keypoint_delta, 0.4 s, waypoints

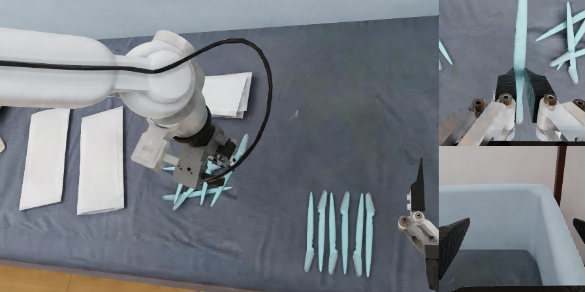R 111 485 208, 14 -3 99, 99 3 -14, 97. L -216 737 358, 4 100 3, -88 3 47, 10. Camera 858, -27 84 46, 95 30 0

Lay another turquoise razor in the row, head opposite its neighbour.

L567545429522499498507497516
